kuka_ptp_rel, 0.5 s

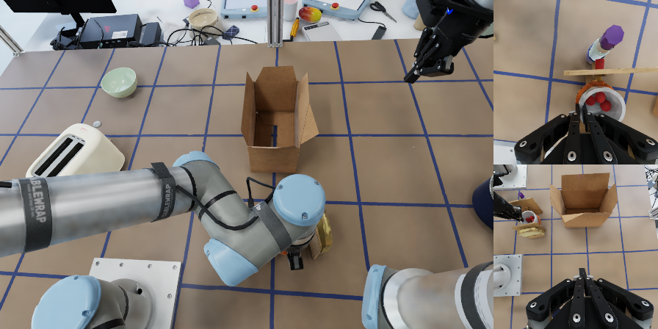R joints 75 -94 98 -91 -75 -104, 486 -301 312, 1 26 -97, 100 -3 0, 0. L joints -142 -94 -128 -48 90 -150, 161 -43 85, 0 -1 -100, 99 15 0, 8. Camera 1 -2 775, 49 10 -87, 6 -100 -8

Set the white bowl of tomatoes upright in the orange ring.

R: GRIP(0.0)
L: PTP_REL {A1 0.08, A2 -0.51, A3 -0.39, A4 0.90, A5 0.00, A6 0.08}
L: GRIP(0.0)
